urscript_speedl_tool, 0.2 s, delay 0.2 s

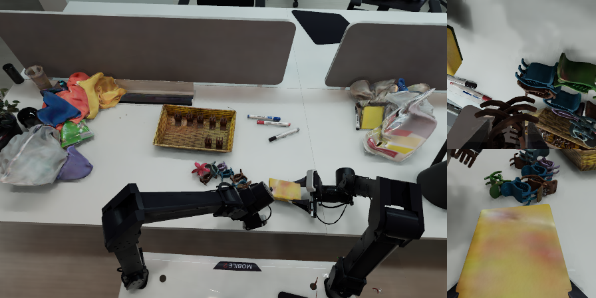R 244 844 389, -92 33 20, 21 2 98, 60. L 88 799 370, 19 75 63, -92 36 -16, 19. Camera 896, 1 83 56, 100 -1 0

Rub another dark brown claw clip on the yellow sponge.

speedl(in_tool([0.000, 0.000, 0.000, 0.00, 0.00, 0.00]), a=5) # right
rq_move(194) # right
speedl(in_tool([0.035, -0.062, 0.016, 0.55, -0.21, -1.40]), a=5) # left
rq_move(214) # left
